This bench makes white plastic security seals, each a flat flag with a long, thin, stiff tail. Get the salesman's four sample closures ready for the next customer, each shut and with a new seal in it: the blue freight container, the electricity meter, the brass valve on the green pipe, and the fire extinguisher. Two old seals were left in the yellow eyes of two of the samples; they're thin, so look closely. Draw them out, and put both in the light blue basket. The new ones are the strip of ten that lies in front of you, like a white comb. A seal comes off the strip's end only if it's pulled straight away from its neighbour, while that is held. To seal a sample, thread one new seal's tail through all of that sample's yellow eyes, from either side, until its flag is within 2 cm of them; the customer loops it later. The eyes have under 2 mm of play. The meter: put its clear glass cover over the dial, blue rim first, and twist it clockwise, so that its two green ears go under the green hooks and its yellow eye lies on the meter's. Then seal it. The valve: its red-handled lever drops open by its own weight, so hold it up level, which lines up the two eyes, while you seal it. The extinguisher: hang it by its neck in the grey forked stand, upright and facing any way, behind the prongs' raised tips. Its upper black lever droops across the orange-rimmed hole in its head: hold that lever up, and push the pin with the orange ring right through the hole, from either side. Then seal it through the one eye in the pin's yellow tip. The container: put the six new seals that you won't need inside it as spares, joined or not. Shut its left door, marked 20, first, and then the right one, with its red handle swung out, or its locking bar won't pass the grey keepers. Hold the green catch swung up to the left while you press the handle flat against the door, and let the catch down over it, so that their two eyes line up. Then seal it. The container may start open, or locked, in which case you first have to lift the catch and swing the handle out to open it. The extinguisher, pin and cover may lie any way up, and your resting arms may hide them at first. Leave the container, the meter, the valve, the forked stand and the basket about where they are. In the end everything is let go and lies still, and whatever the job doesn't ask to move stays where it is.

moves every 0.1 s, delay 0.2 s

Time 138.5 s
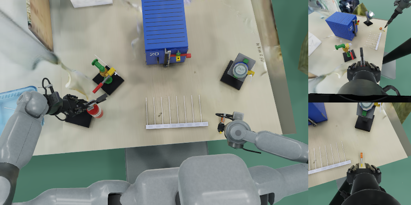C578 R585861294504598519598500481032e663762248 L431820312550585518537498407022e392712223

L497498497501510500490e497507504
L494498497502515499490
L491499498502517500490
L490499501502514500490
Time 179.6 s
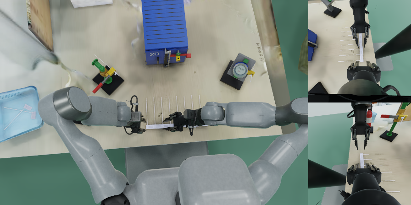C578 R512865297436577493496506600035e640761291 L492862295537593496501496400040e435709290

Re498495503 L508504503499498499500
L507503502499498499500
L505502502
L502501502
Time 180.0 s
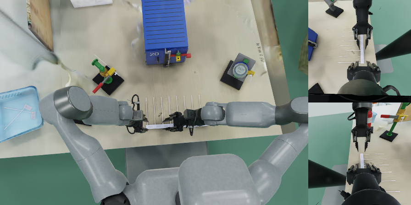C578 R512865297436577493496506600035e639760291 L494863295538592496504494400040e434711291

hold
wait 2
R492510500 L506511501
R485519499 L511522500
R484520497 L511522499
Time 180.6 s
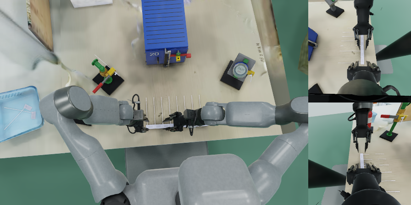C578 R511866297436577493496506600035e638761292 L495865296538592496504494400040e435714293

R486515496 L508517500
R492509498 L504510501e496514503
R496505499 L502506501e493510500
R498502501500500500464 L502502501501499500461
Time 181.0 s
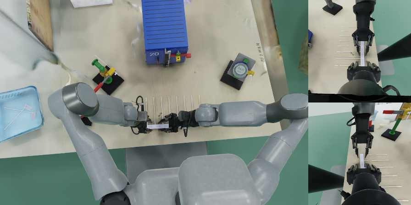C578 R506872296436577493496506600035e633765295 L499872295538592496504494400040e437720296

R499501501500500500464 L501500501501499500461
R500500501500500500475 L501500499500500500473
R500500500500500500482 L501500501500500500482
R500500500500500500482 L501500501500500500482
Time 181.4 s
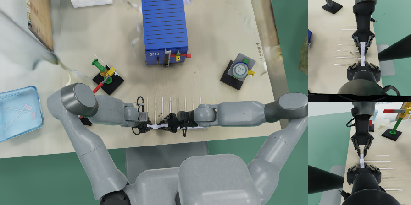C578 R505873296436577493496506600019e632766296 L499873296538593497504495400019e436722296

R500500500500500500482 L501500501500500500482
L497500501
L493500500
L490500500
L487500500
L489495500
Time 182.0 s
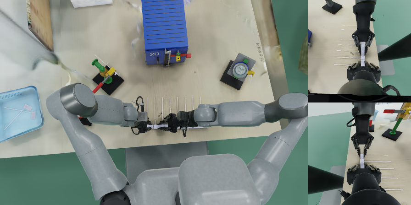C578 R505873296436577493496506600019e632766296 L497872296538592496504494400019e435721296

L493489500
R500500500500500500516 L497484500
R500500500500500500516 L499482499
R501499500500500500513 L500481499e490486489
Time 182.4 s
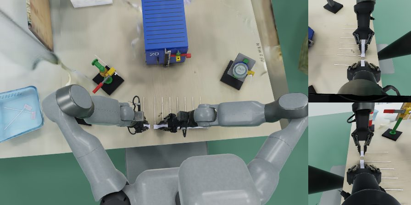C578 R505873296436577493496506600020e632766296 L494869296538593497504495400019e433718293

R502498500500500500505 L499481499e489486488
R507492501 L501485500
R509489502 L501490500
R510489503 L501493499
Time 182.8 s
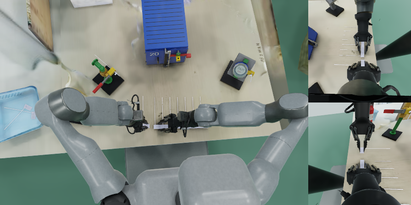C578 R506872295436577492496506600033e633765295 L494862296537593497504495400019e430713290

R509491502 L500494500
R507492502 L500495500
R506493502 L500496500
R505494502 L500496499
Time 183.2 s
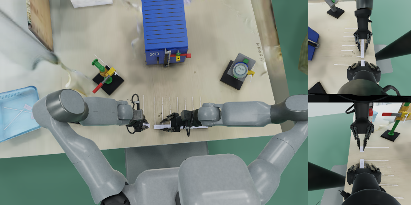C578 R509868296436577493496506600033e637762293 L494860296538593497504495400019e430711289

R506495501 L500496499
R506494501 L500496499
R504496501 L500498499
R502498501
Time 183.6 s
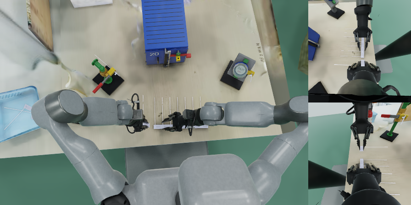C578 R511865296436577493496506600033e638760292 L494859296538593497504495400019e430710288

R501500500
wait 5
R488494499497503503500 L492487502499496496490
R476489497495506506500 L485474503497492493490
R471486497494507507500 L481470505497490492490
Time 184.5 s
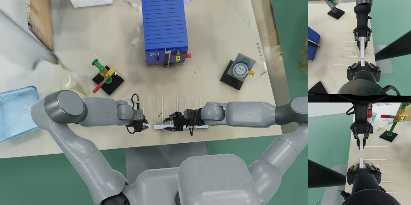C578 R511864296435576493498508600033e639761291 L493857295540592496506493400019e427708284

R471486495494506507500 L483470505497490492490
R470486495495506507500 L481469504496490492490
R472487494495506506500 L482470505497491492490e471493459
R473487494496504504500 L481470507498491492490e472496458
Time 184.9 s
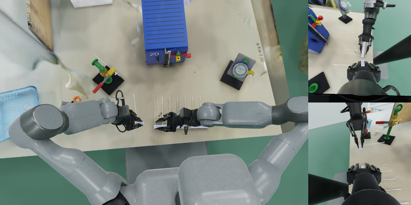C578 R498858295427568494508517598033e636765293 L485843296552585498520485403019e414703268

R474487495499502502500 L480469507497490492490
R476487495 L481471507497490493490
R477488494502498500500 L481471508497491492490
R478489495504497498500 L480470507497490491490
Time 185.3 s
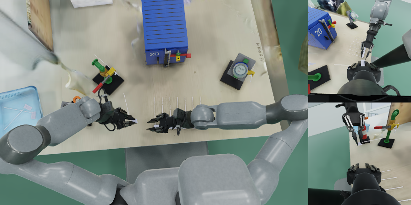C578 R490855294425567495510518598033e631767296 L479832298560580501530478407019e406701254

R479488496504496498500 L480473509498490493490e484504463
R479488495506495497500 L480473508497491493490e486505465
R480489497507495495500 L480471508497490491490
R481489495506494496500e470480522 L480475509498490493490
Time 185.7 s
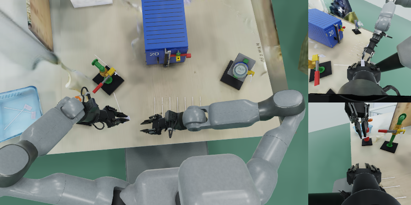C578 R484852293429570497507512599033e624766301 L472821299569572504538469413019e400701241

R479488496505496499500e470479521 L479475508497490493490
R479491498505498499500 L478472508496490491490
R481493496503498499500 L480477508497491493490
R478493496500501502500e478495510 L479477508498491493490
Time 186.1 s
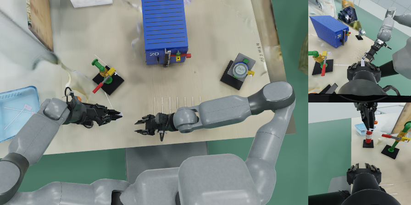C578 R477848292432573499503504600033e614762308 L465809302577563511545459421019e398701230

R473492498498505505500e479500508 L478473507497490491490e497503479
R479495497498504504500 L480479507497491493490e497504483
R476495495497504505500 L480479508497490492490
R470492496497506506500 L478475508496489490490
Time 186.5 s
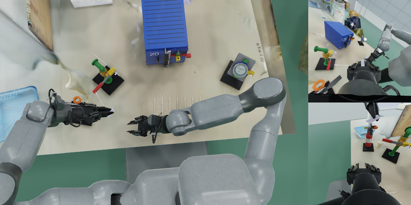C578 R467845291428570501507506600033e606763311 L457799304582553520550449430019e397702223

R477494495498505504500 L481483506497492494490
R475492492502501501500 L481484505497491493490
R469488492505500499500e462496510 L479479504495489490490
R474488491504499500500e468494508 L482487504496492494490
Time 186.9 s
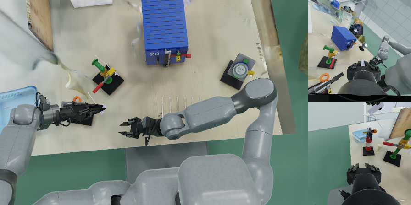C578 R459843290426567505513507599033e599766312 L451791306585545527551440438019e397702219

R475487490507496497500 L483488504497492494490
R472486492511495494500 L481483503496490491490
R472484491509495497500 L483489502496492494490e499503488
R485491493504497499500 L483490502496491493490e499504487
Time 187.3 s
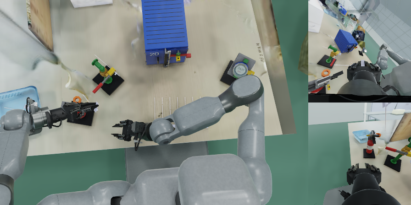C578 R448838287430570510508494599033e586763315 L444784308586536537550429451019e397702215

R496498499e491489502 L481486503495488490490
R498499501e495488502 L477487501494487489490
L477488501494487489490
L477491501494487488490e500503487
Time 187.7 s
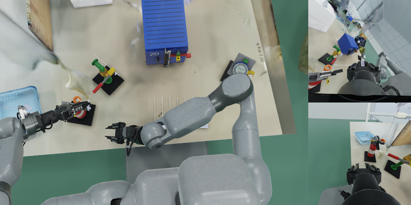C578 R446837286430571510507492599033e579760316 L437779309584526549546418465019e398702211

L478493500494487488490e500503486
L479494501494487488490
L481496500494487488490
L482498500494487488490
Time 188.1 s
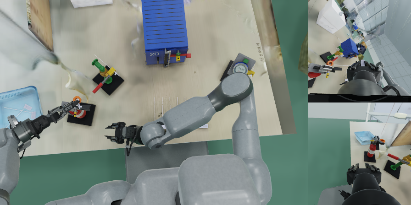C578 R446837286430571510507492599033e578759316 L429776309578517560537410478019e398702208

L483500499494487488490
L484502499494487488490e502500492
L485504499494487488490e501501492
L487504499495488489490
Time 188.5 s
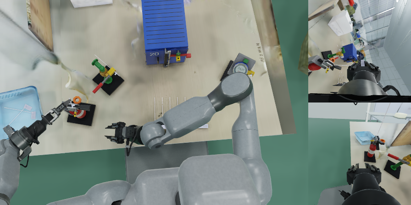C578 R446837286430571510507492599033e578759316 L422775310567510573523403492019e399701207

L489505499496490491490
L491504499497492493490
L495502499498496496490
L496502499498496497490
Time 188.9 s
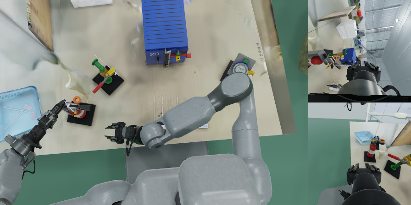C578 R446837286430571510507492599033e578759316 L417777310556505583509400500019e399701205

L493502500497494496490e501502492
L493504499497494495490e500503491
L493501500498494494490
L496502500498496495490
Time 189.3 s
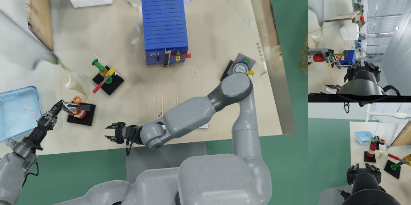C578 R446837286430571510507492599033e578759316 L414777310550505586503400503019e399701204

hold
hold
hold
hold
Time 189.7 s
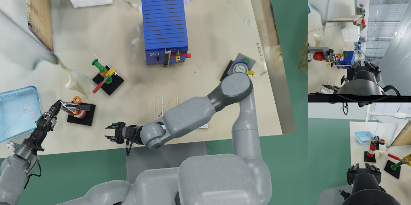C578 R446837286430571510507492599033e578759316 L413778310548504588498400505019e399702203

L498503500500500501504
L497506500
L496507500
L498506500
L499506500
L499504500e497506496
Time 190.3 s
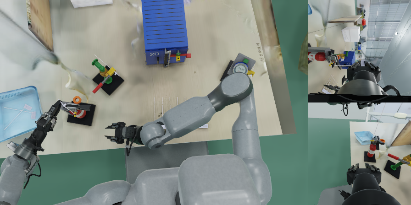C578 R446837286430571510507492599033e578759316 L412780310547504588499400505019e398703203

Le499505495
hold
hold
hold
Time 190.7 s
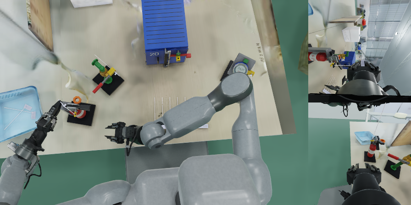C578 R446837286430571510507492599033e578759316 L412781310547504588499400505019e398704202

hold
L500501500
L500502501
L500503501
L500503500
L500502500
L500502500
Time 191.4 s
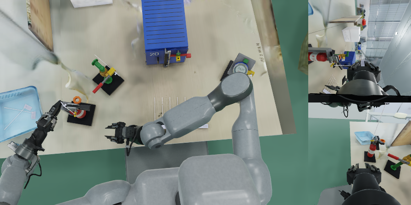C578 R446837286430571510507492599033e578759316 L412782310548504588499400505019e397705202

hold
L500502500
L500502500e499505496
L500503500e498505495
L499502500
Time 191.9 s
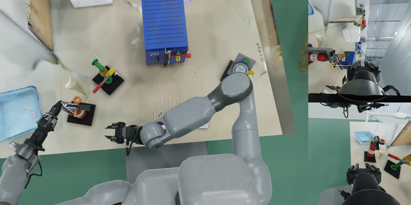C578 R446837286430571510507492599033e578759316 L412783310548504588499400505019e397706202

L499502500
hold
hold
hold
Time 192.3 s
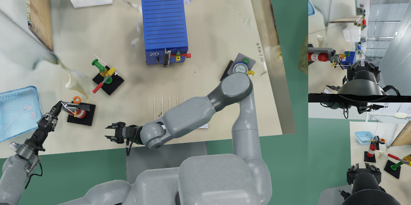C578 R446837286430571510507492599033e578759316 L412784310548504588499400505019e397707201

hold
hold
L499500500
L499501500
L499502500
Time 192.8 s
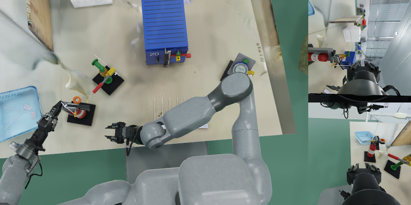C578 R446837286430571510507492599033e578759316 L412784310548504588499400505019e396707201

hold
L500502500
L500502500
L500503500
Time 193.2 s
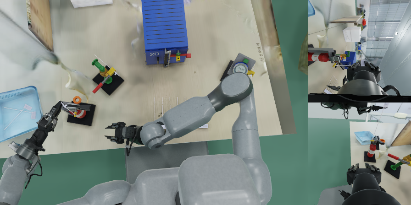C578 R446837286430571510507492599033e578759316 L412784310548504588499400505019e396708202

hold
hold
hold
hold
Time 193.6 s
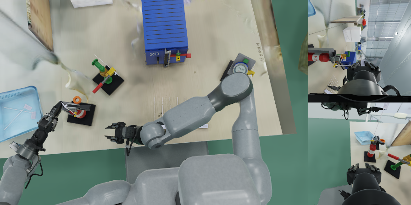C578 R446837286430571510507492599033e578759316 L412785310548504588499400505019e396709202

L500503499
L500506499
L500512499500498500500
L500516499500497500500
L500522498499493499500
L499524498500490499500
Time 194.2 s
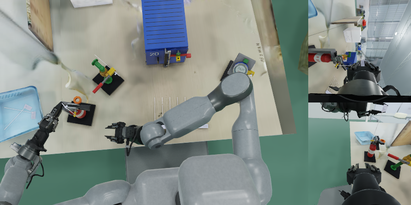C578 R446837286430571510507492599033e578759316 L412789310546504589500400505019e394711203

L501530496499488499500
L501534496499487500500e493521498
L502533495499488500500e492523498
L501526497500490499500
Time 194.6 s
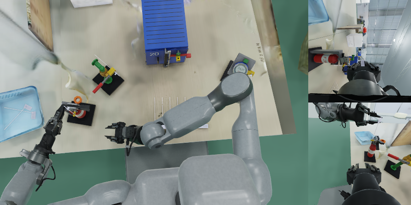C578 R446837286430571510507492599033e578759316 L410801309530505595500400505019e392716204

L501520498500492499500
L501512499500495499500
L501510499500497499500
L500510499500497500500e498512496
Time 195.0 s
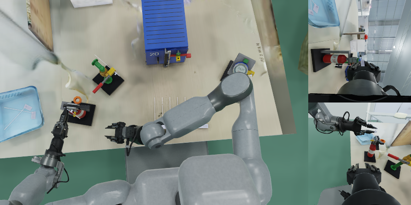C578 R446837286430571510507492599033e578759316 L410810308518504598499400505019e390724204

L500511499e498512494
L500508500500498500500
L499507500
L500507500500498499500
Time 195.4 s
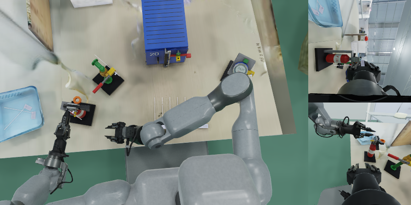C578 R446837286430571510507492599033e578759316 L410814307515505599499400505019e389727204

L499507500
L500506500500498500500
L499503500e500505495
Le500503495
